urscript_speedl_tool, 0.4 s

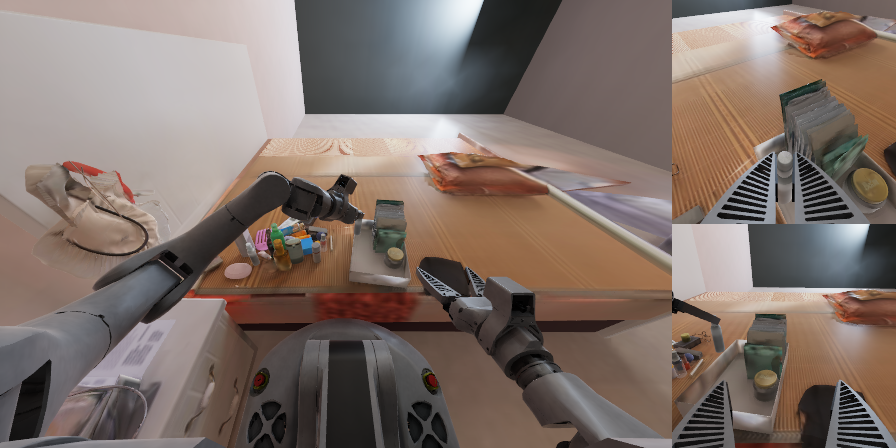R 285 427 290, 0 37 93, 100 -1 0, 119. L 87 443 558, 48 62 62, 79 0 -62, 18. Base. Camera 643, 0 66 75, 100 0 0

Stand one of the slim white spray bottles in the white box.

speedl(in_tool([0.000, 0.000, 0.000, 0.00, 0.00, 0.00]), a=5) # right
rq_move(2) # right
speedl(in_tool([0.020, 0.021, 0.126, -0.06, 0.01, 0.07]), a=5) # left
rq_move(229) # left
set_base([0.000, 0.000, 0.000])
